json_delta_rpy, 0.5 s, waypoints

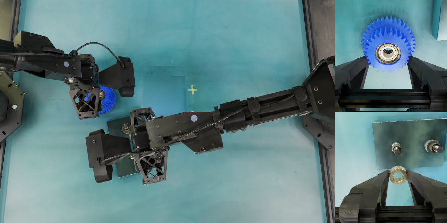R -112 48 118, -4 18 -98, 98 21 0, 24. L 36 186 45, 1 0 -100, -99 -13 -1, 54. Camera -173 11 805, 22 -3 -98, 1 -100 3

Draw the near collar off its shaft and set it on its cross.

{"right": {"position": {"x": 36.2, "y": -78.8, "z": -11.4}, "rotation": {"roll": -0.4, "pitch": 0.1, "yaw": -2.5}, "grip": 0.00}, "left": {"position": {"x": -0.1, "y": 0.5, "z": -3.7}, "rotation": {"roll": 0.5, "pitch": 0.0, "yaw": 0.0}, "grip": 0.22}}
